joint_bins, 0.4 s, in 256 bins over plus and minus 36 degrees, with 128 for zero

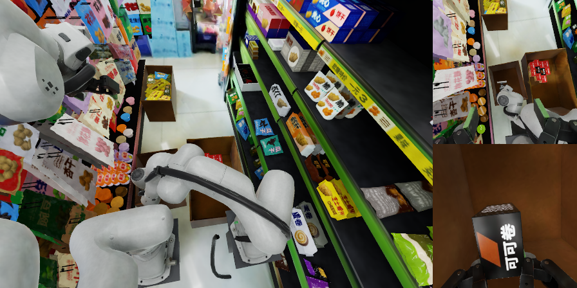R joints 59 79 -2 -83 -10 165 66, 340 302 -917, 10 1 -100, 7 -100 0, 45. L joints 4 -57 5 -140 0 112 9, 350 275 -111, 49 -1 -87, -1 -100 0, 88. Camera -98 19 259, 54 -15 -83, -16 -99 7

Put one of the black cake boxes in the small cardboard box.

128 184 127 183 129 130 130 12 128 128 128 128 128 128 128 255
